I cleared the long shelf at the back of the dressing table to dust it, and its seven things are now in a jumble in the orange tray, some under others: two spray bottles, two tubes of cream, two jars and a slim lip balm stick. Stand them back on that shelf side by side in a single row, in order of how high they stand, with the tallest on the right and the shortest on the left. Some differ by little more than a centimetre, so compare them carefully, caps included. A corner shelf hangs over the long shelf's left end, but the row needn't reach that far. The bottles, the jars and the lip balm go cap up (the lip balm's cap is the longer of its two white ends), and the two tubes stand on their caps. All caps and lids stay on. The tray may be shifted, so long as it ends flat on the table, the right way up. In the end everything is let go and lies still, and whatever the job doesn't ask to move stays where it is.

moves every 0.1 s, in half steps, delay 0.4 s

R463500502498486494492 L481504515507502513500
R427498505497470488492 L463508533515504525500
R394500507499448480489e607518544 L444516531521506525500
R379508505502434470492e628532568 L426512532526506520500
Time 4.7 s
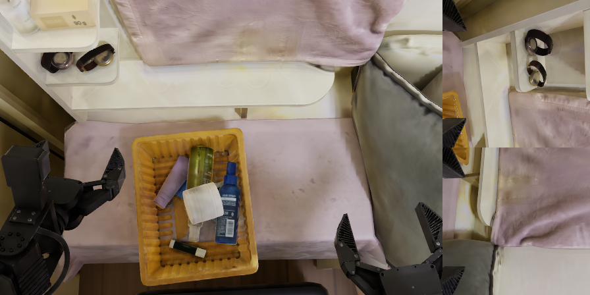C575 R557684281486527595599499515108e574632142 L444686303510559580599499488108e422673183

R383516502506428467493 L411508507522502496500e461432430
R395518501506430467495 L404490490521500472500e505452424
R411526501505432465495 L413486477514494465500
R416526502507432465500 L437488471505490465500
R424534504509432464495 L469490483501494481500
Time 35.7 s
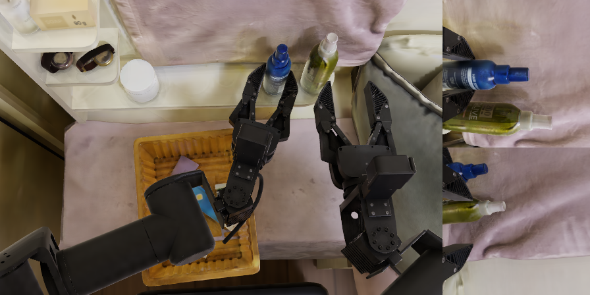C575 R547678324496517599600507503060e598665189 L522697338530511595595501469040e428673239

hold
hold
L498502501500500500515
L498502501500500500515
L498500501500500500512
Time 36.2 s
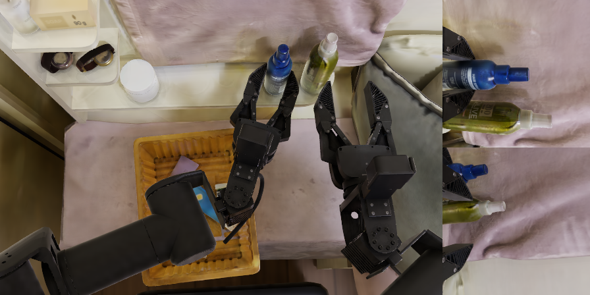C575 R547678324496517599600507503060e598665189 L523697338531511595595501469040e428673239

L500500500500500500505
R480494478502482491500 L494496479
R460488457504464482500 L486492456
R444492445504448468500 L475486436503504495500
R432500439502438460500 L466478428504506491500
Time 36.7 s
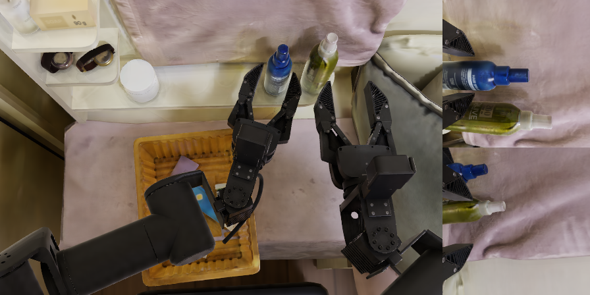C575 R547678324496517599600507503060e600664189 L522697338530511595595501469053e427673238

R429506444501436456500 L438464440513512478500
R427510451500436454500 L419446451523520463500
R428514461498438453500 L394448458527518462500
R429512467498438453500 L385444458529512461500
R427514474498438453500 L382444455530506463500e472494443
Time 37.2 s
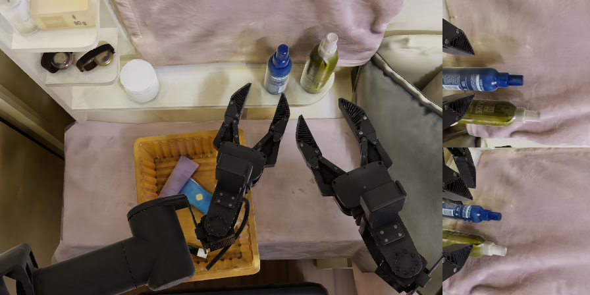C575 R534677312461520590589483543060e616649193 L516692326534505594594496466054e418672232

R426518480498440453500e486526588 L383444450528502466500e484500446
R427514488499442457500 L382446444526492472500
R426510495497444459500 L383446442525488477500
R426520501495444458500 L389448434524482483500
R422524502493442456500 L393450431524476489500
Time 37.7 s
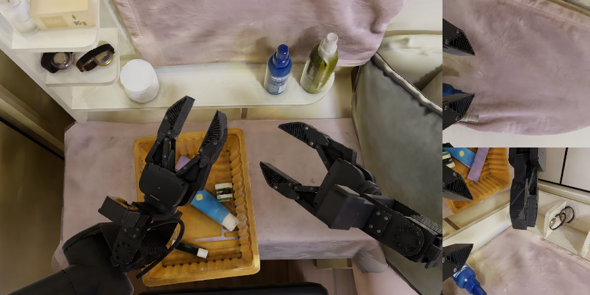C575 R515685300432549555537459583060e625637214 L489674313541466584582474449054e404668219

R421532505493442456500 L393452425524468498500
R422538508493440456500 L394454419524462504500e511496392
R424548510488438454500 L401458415523456517500e524492372
R427552515486440454500 L409466408521450525500
R435554519487446460500 L430478430515456527500
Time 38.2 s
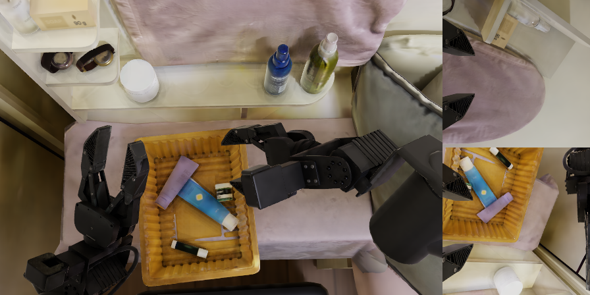C575 R498694296440579513472465589060e609647244 L461658296521440577585473455054e401667206

R442558522488450462500 L453488448509466525500
R459552515490466472500 L474494474504480514500
R472544510493480483500 L489500490501492504500
R491526504496492493500
R499508502 Le491498504
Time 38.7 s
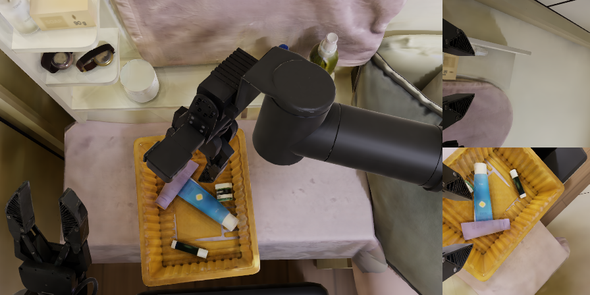C575 R481707297478595477422496562060e577643273 L441649276508428569599496485054e407665180

Le491496504
hold
hold
hold
hold
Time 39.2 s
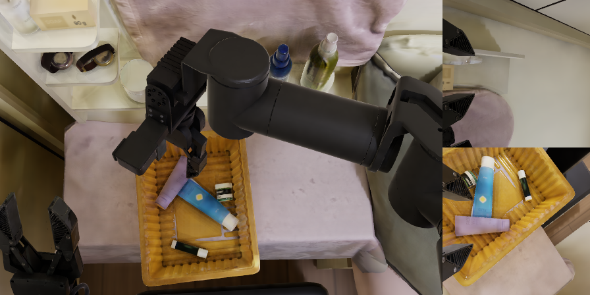C575 R476714298491595471414507551060e559641277 L439649274506427568600500491054e409664175

hold
hold
hold
R497528488501498496487
R494556477502498491487
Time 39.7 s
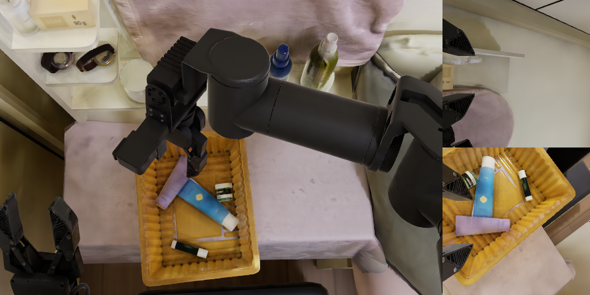C575 R476714298491595471414507551060e559641277 L439649273506427568600500491054e408664175

R494546477500498494490
R494548479
R495560483
R499548480
R498534484
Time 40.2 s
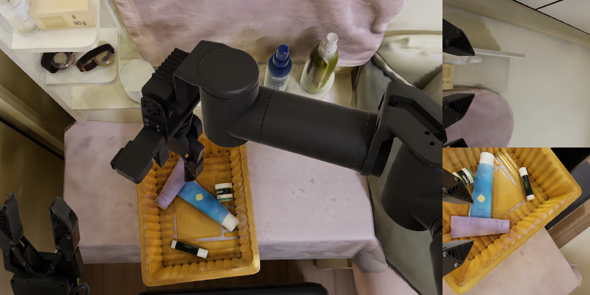C575 R475720296494596472414510550050e557642277 L439649273506427568600500491054e408664175

R495532489
R496532486
R497524490
R498512494500500500489
R499504496500500500489
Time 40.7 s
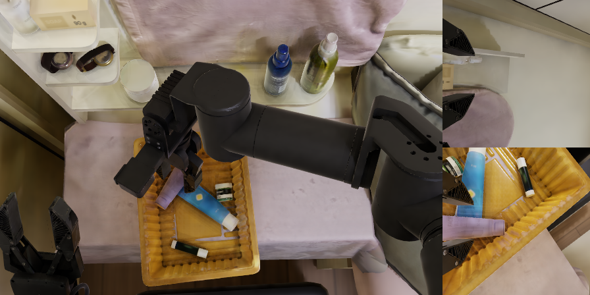C575 R474731293495596472414510551048e555646274 L439649273506427568600500491054e408664175

R498502499500500500464
R497502497500500500469
R497502497500500500476
R497502497500500500476
R498478499500500500476
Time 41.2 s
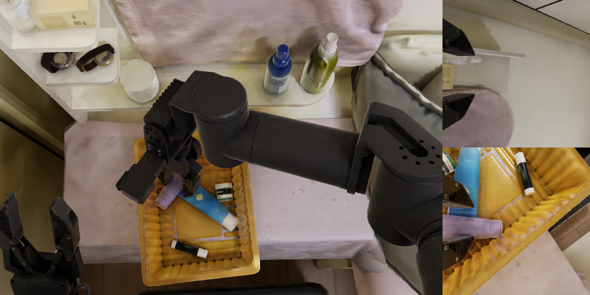C575 R474735292495596472414510551037e554648273 L439649273506427568600500491054e408664175

R499456498e514480515
R499440504
R502436508
R499460504
R497482505
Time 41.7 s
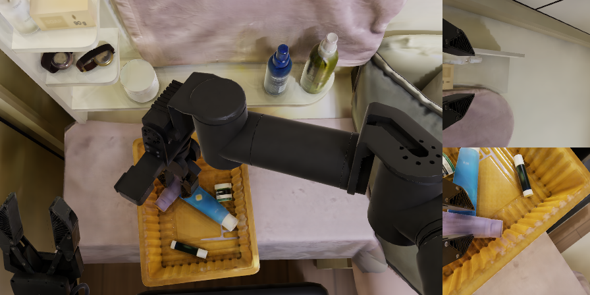C575 R474733291495596472414511551033e554647273 L439649273506427568600500491054e408664175

R501496504
R501496504
R499496502
R499496502
R501496504
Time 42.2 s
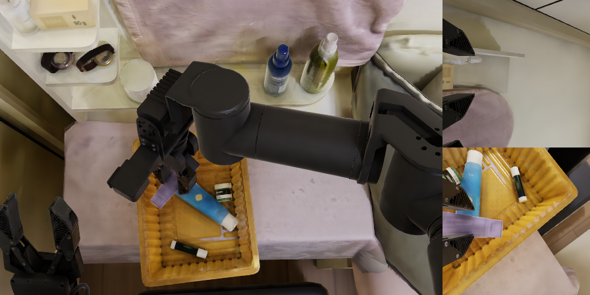C575 R474724291495596472414510550033e557643276 L439649273506427568600500491054e408664175

R501498502
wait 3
R505486511507494502490
R510470522515490502490
R519462540530482502490
R524462550540474504490
R530460558555466504490
R534456565565462503490
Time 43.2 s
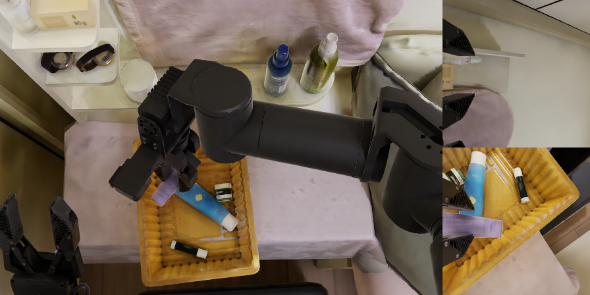C575 R475722293495597475413508549033e559642277 L439649273506427568600500491054e408664175

R535456561567460503490
R534458557567460503490
R531464548565460501490
R528470542560462501490
R524478535554468500490
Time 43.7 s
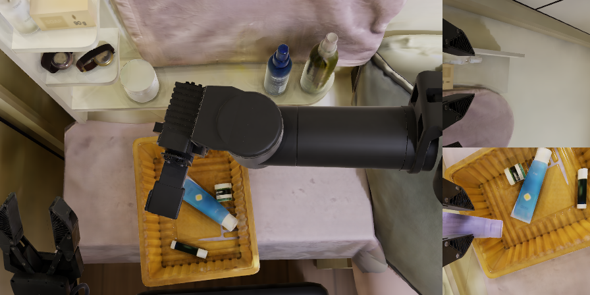C575 R481710309492597521403487522033e571634279 L439649273506427568600500491054e408664175

R522482529548472500490
R518488522541476499490
R518490522537478500490e537514476
R513494519533480500490e533518477
R515500517531482498490
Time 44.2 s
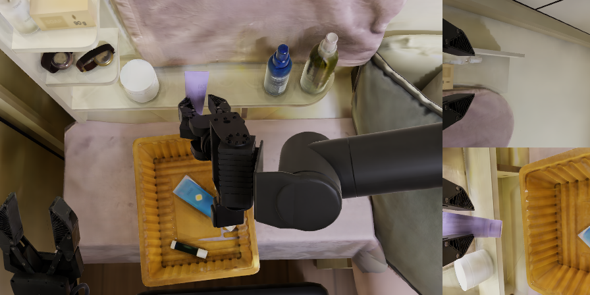C575 R486700324474570566403484480033e586628276 L439649273506427568600500491054e408664175

R512500515529484499490
R514504515529486499490
R510506514527484499490
R510510514525486500490
R508514516522488498490
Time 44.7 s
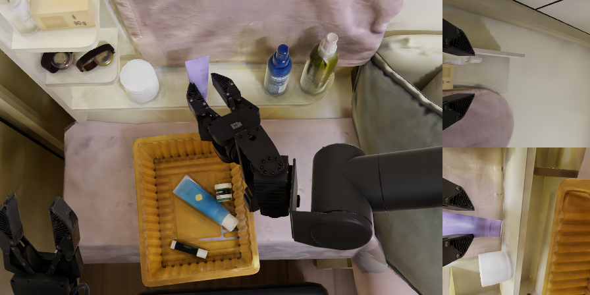C575 R488694330459544580410494457033e594630272 L439649273506427568600500491054e408664175

R506522513522488498490
R501528510514492498490
R500540506506496498490
R496524501
R499514496
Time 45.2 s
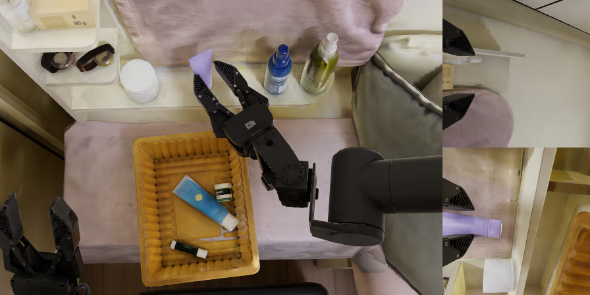C575 R489693335448523582416506445033e596634269 L439649273506427568600500491054e408664175

R498504494
R499504496
R499504496
R499504496
R499504496
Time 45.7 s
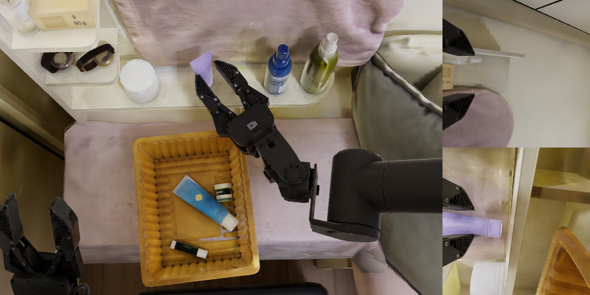C575 R489698337446519582418509444033e594637268 L439649273506427568600500491054e408664175

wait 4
R502504499
R503508497499500502490
R505510497
R505512497
R504510499
R502510499
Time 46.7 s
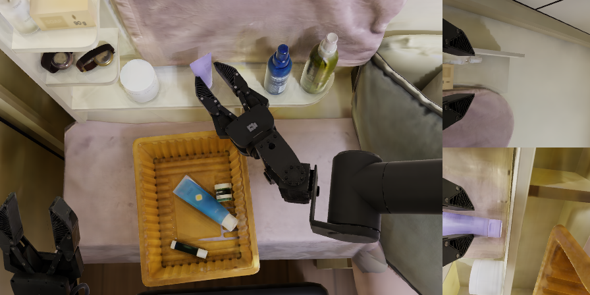C575 R489699336445519582418509443033e594638268 L439649273506427568600500491054e408664175

R500508500
R500508500
R500508500
R502510499
R500500500
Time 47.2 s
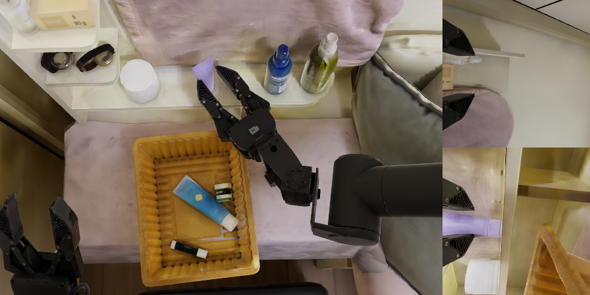C575 R490701336445519582418508443033e594639267 L439649273506427568600500491054e408664175

R500500500500500500490
hold
hold
hold
hold
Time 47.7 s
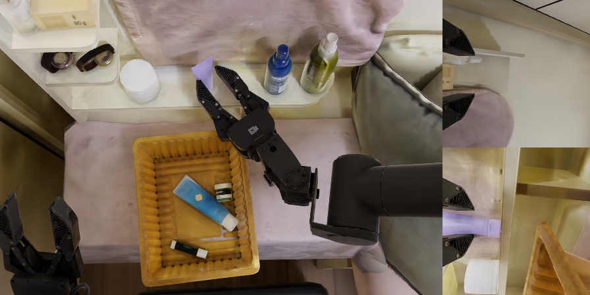C575 R490701336445518582418508443033e593640267 L439649273506427568600500491054e408664175

R501500502500500500515
R501500502500500500515
R502500499500500500513
R500498500500500500505
R512494482
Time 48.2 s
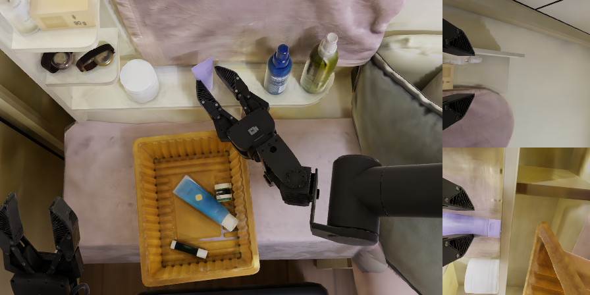C575 R490701336445518581418508443034e593640267 L439649273506427568600500491054e408664175

R524490465
R535490445
R538488432498498499500
R521504408488484485500
R503518387478472473500
